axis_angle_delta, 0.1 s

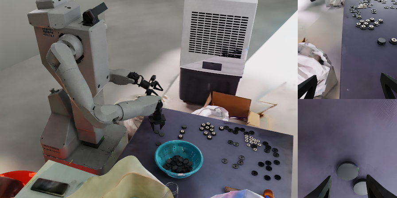R 511 -9 31, 0 1 -100, 84 55 1, 47. L 442 248 142, 92 -1 -38, -2 -100 -2, 89. Camera 977 -1451 1307, -28 78 -56, 94 34 0

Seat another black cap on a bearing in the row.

right position: -0.1 -0.2 -0.7; rotation: 0.99 -0.02 -0.15 0.2; gripper: 4.7
left position: 0.0 0.0 0.0; gripper: 8.9
